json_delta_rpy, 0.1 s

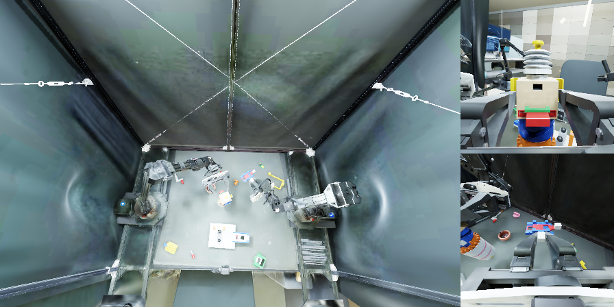R 134 -138 205, 78 57 -25, 59 -81 1, 15. L 45 26 249, -90 -42 15, -41 91 8, 52. Camera -196 16 1252, 43 -2 -90, 1 -100 3

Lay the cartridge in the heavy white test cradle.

{"right": {"position": {"x": -0.6, "y": 0.4, "z": -0.3}, "grip": 0.00}, "left": {"position": {"x": -5.9, "y": 3.4, "z": 3.9}, "rotation": {"roll": 3.4, "pitch": -1.6, "yaw": -1.5}, "grip": 0.63}}
